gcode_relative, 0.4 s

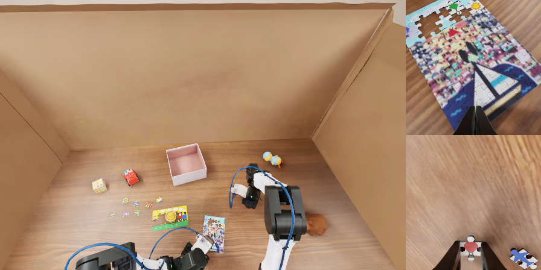R 329 -271 14, -2 1 -100, 85 -53 -3, 18. L 151 -41 16, 51 -51 -69, -71 -70 -1, 2. Camera -47 -32 909, 70 -3 -72, -6 -100 -1

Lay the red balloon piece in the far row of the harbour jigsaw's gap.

T1 G91 G1 X-11.4 Y41.9 Z23.6 A1.6 B0.5 C-19.1 S17.1
T2 G91 G1 X0.0 Y0.0 Z0.0 A0.0 B0.0 C0.0 S2.6
